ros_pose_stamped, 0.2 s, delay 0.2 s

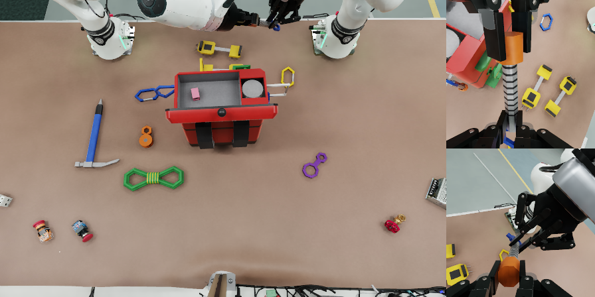R 267 95 449, -49 61 -63, 47 79 40, 27. L 220 162 397, 0 -38 -92, -86 -48 19, 16. Camera 863 31 1039, -33 -2 -94, -1 100 -2
right_pose: {position: {x: 0.2674, y: 0.0949, z: 0.4493}, orientation: {x: -0.163, y: -0.887, z: -0.284, w: 0.326}}
right_gripper: {position: 0.0274}
left_pose: {position: {x: 0.2201, y: 0.1617, z: 0.3972}, orientation: {x: 0.854, y: -0.483, z: 0.098, w: 0.168}}
left_gripper: {position: 0.0158}

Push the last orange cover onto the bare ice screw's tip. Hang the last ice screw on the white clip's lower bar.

right_pose: {position: {x: 0.2597, y: 0.1065, z: 0.4387}, orientation: {x: -0.171, y: -0.885, z: -0.288, w: 0.324}}
right_gripper: {position: 0.0000}
left_pose: {position: {x: 0.2200, y: 0.1620, z: 0.3972}, orientation: {x: 0.854, y: -0.483, z: 0.098, w: 0.168}}
left_gripper: {position: 0.0000}
